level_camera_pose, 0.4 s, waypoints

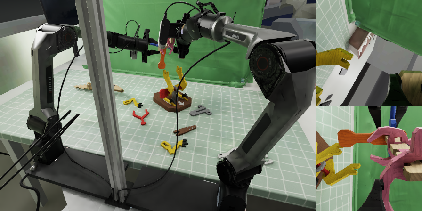R 72 198 758, -17 43 89, 10 -89 45, 65. L 8 278 924, 89 28 35, 9 -88 46, 24. Camera 531, 0 54 84, 100 0 0
R518549440483543589510411545065 L502570481589528535509412546024

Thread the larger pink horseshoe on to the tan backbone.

R518550441483544588510412546024 L503569480591527532510412546000
